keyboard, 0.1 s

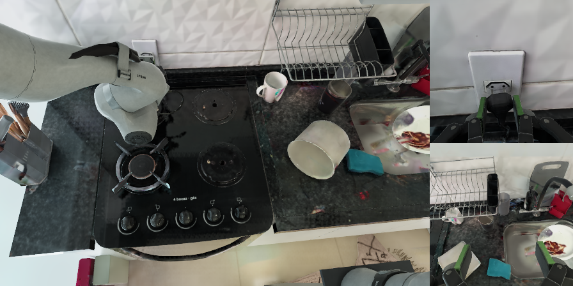R 585 333 326, -9 56 83, 100 2 9, 85. L -198 667 657, -10 21 97, 99 -1 10, 35. Camera 776, 4 88 47, 100 -5 0

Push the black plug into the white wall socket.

L> x34
